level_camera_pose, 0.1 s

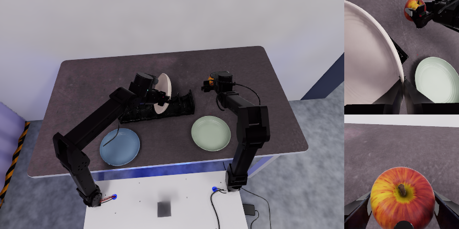R 205 813 695, -10 52 85, 99 -1 12, 69. L -41 706 514, 62 65 44, 75 -34 -56, 3. Camera 941, -2 86 52, 100 3 0
R551703424490552585599499512069 L490677378562565544575466444003

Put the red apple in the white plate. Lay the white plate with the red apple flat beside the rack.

R551703423490552585599499512028 L489675378562564545575466443000
